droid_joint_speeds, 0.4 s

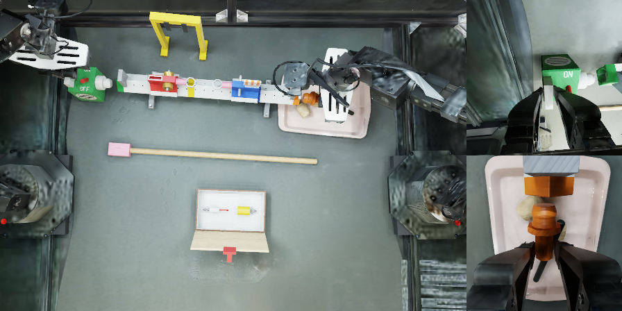R joints -44 4 29 5 53 -41, 218 -211 64, -1 7 -100, 100 -8 -2, 17. L joints 67 -5 33 0 62 -20, 261 358 93, -2 1 -100, -7 -100 0, 12. Camera -1 4 897, 10 -1 -99, 0 -100 1

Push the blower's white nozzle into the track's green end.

[0.00, 0.00, 0.00, 0.00, 0.00, 0.00, 1.00, 0.00, -0.01, 0.01, 0.01, 0.00, -0.01, 1.00]
